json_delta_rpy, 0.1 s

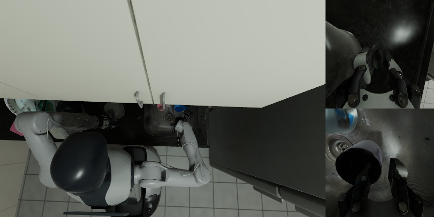R 327 -465 83, 23 -13 -97, -45 -89 1, 35. L 292 60 208, 5 -67 -74, -97 -21 12, 16. Camera 158 -301 1424, 22 1 -98, 4 -100 0

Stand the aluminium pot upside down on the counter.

{"right": {"position": {"x": 0.0, "y": -0.3, "z": -1.0}, "grip": 0.25}, "left": {"position": {"x": -0.1, "y": 0.1, "z": -0.6}, "grip": 0.00}}
